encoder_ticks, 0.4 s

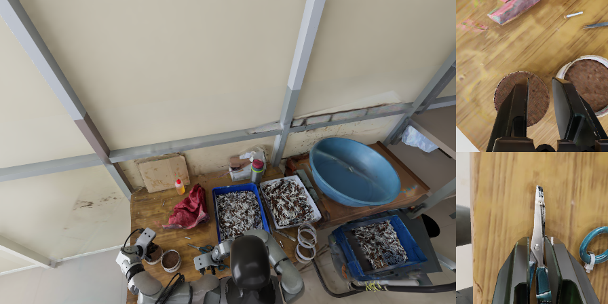R joints -103 6 78 11 70 61 10, 140 163 15, -10 39 -91, 96 27 1, 11. L joints -66 120 -87 24 -73 1 -67, 204 393 114, 47 -31 -82, -55 -84 0, 19. Camera -126 78 1079, 67 -2 -74, -3 -100 0
878,2114,2932,2174,2843,2745,2166,11,1295,3409,1063,2320,1222,2061,1285,19

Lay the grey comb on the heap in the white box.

873,2117,2932,2175,2840,2744,2167,24,1295,3409,1063,2320,1222,2061,1285,20
